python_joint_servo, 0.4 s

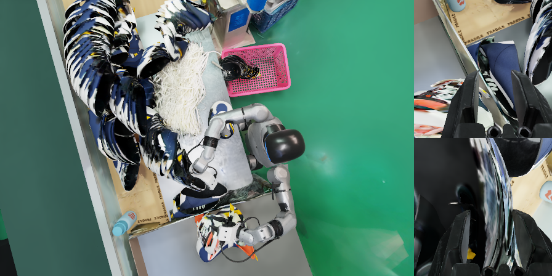R joints -88 -18 63 27 -8 21 60, 389 65 146, 45 37 -81, 65 49 58, 39. L joints -114 99 -81 8 -83 60 -33, 331 247 279, 76 -38 -54, -44 -90 0, 30. Camera 263 -59 1322, -1 -4 -100, -96 28 0
right.servo_j([-1.541, -0.315, 1.095, 0.475, -0.146, 0.371, 1.040])
right.gripper.move(0.039)
left.servo_j([-1.998, 1.727, -1.416, 0.137, -1.454, 1.039, -0.585])
left.gripper.move(0.030)

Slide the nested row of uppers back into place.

right.servo_j([-1.530, -0.278, 1.104, 0.572, -0.151, 0.306, 1.012])
right.gripper.move(0.040)
